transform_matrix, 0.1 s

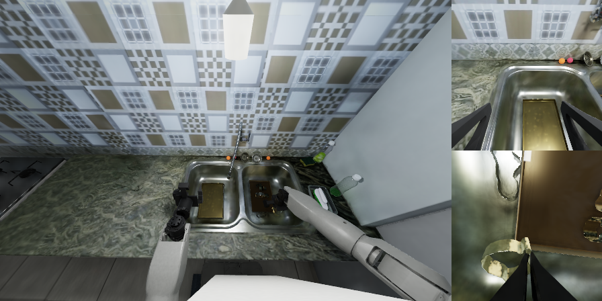R 465 -289 -111, -1 0 -100, 99 11 -1, 4. L 454 237 193, 94 -1 -35, -1 -100 0, 89. Base. Camera 156 59 805, 67 0 -74, 1 -100 0
right matrix: -0.107 0.994 -0.011 0.465 0.994 0.107 0.003 -0.289 0.004 -0.011 -1.000 -0.111; gripper: 0.004
left matrix: 0.353 -0.009 0.936 0.454 -0.002 -1.000 -0.009 0.237 0.936 0.001 -0.353 0.193; gripper: 0.089
base: 0.000 0.000 0.000

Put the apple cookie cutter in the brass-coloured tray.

right matrix: -0.058 0.998 -0.008 0.488 0.998 0.058 0.002 -0.277 0.002 -0.008 -1.000 -0.112; gripper: 0.000
